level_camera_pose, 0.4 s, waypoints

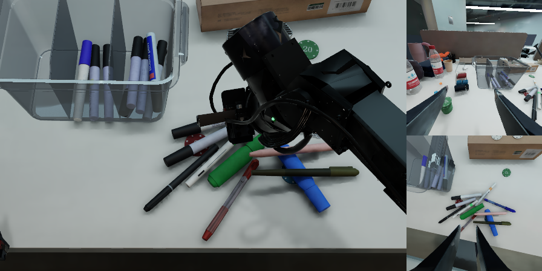R 78 672 358, -12 90 41, 98 4 20, 30. L -294 669 256, 3 1 100, 100 0 -3, 88. Camera 847, 1 90 44, 100 -2 0
R519668340488590541598504520030 L426667314503501600600500497088

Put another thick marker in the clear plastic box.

R523669338492591541598500518032
